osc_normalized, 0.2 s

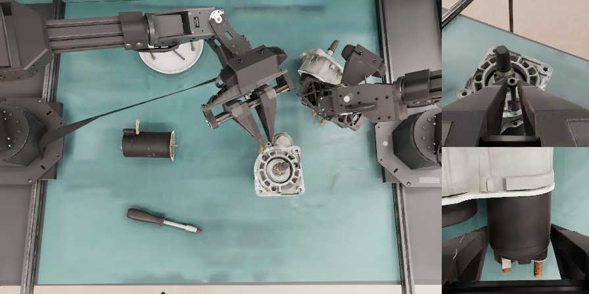R 91 -250 31, 28 -17 -95, -54 -84 -1, 48. L -40 -73 238, -81 -43 -39, -47 88 0, 7. Camera -164 13 799, 19 -2 -98, 1 -100 2

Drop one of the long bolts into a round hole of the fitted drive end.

[-0.005, -0.008, -0.006, -0.005, 0.008, -0.005, -0.89, -0.031, -0.016, -0.017, -0.016, -0.001, 0.000, 1.00]
